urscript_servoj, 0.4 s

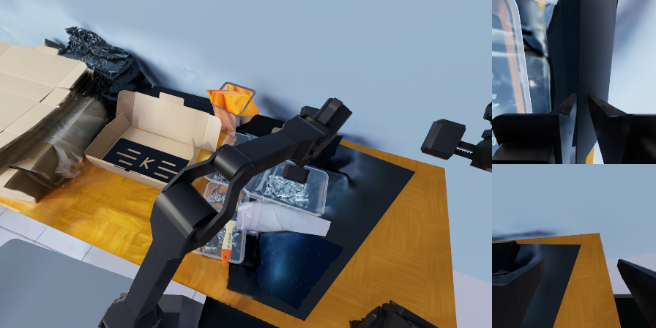R joints -30 73 68 -44 -3 -4, 307 -397 233, 59 -28 -76, -42 -91 1, 86. L joints -45 131 104 -30 -20 -112, 442 -126 71, 60 -12 -79, 75 -24 61, 11. Camera 22 18 617, 54 2 -84, 3 -100 0
servoj([-0.5238, 1.2789, 1.1918, -0.7739, -0.0511, -0.0751]) # right
rq_move(1) # right
servoj([-0.7826, 2.2830, 1.8136, -0.5266, -0.3497, -1.9630]) # left
rq_move(223) # left

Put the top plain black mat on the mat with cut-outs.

rq_move(0) # right
servoj([-0.7999, 2.1412, 1.7251, -0.4669, -0.3957, -1.9253]) # left
rq_move(255) # left
